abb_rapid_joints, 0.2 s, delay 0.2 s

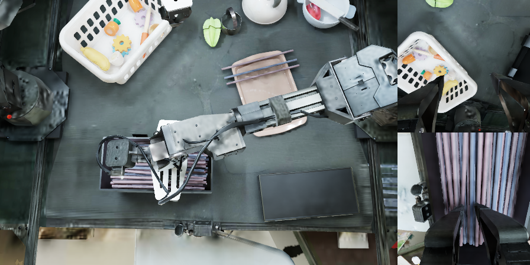R joints 17 39 -44 3 84 19, -187 73 148, -10 16 -98, 100 -1 -10, 13. L joints 16 16 -33 0 106 -1, 116 65 280, 1 0 -100, -96 -27 -1, 61. Camera -250 -8 838, 21 3 -98, 1 -100 -3
T_ROB_R: MoveAbsJ [17.0,39.3,-44.4,2.7,83.6,19.0], vmax, fine, tool0;
T_ROB_R: g_MoveTo 12.5;
T_ROB_L: MoveAbsJ [15.7,16.4,-32.8,-0.1,106.1,-0.9], vmax, fine, tool0;
T_ROB_L: g_MoveTo 61.5;

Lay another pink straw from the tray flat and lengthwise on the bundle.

T_ROB_R: MoveAbsJ [16.7,38.1,-50.0,2.7,89.7,19.2], vmax, fine, tool0;
T_ROB_R: g_MoveTo 12.4;
T_ROB_L: g_MoveTo 61.3;
